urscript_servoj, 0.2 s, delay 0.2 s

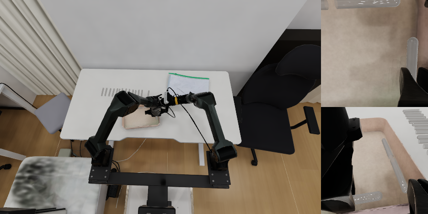R joints 17 162 -97 -84 -65 29, 392 35 54, -1 94 -35, 100 1 -1, 4. L joints -46 135 -76 21 30 -70, 312 39 40, 14 2 -99, 13 -99 -1, 12. Camera -187 -24 1106, 47 3 -88, 4 -100 -1
servoj([0.3023, 2.8336, -1.6872, -1.4712, -1.1343, 0.4998]) # right
rq_move(246) # right
servoj([-0.7980, 2.3634, -1.3346, 0.3733, 0.5280, -1.2266]) # left
rq_move(225) # left

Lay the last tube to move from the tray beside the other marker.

servoj([0.3042, 2.8369, -1.6824, -1.4812, -1.1108, 0.5031]) # right
rq_move(247) # right
servoj([-0.6268, 2.2880, -1.3688, 0.2729, 0.6109, -0.9137]) # left
rq_move(255) # left
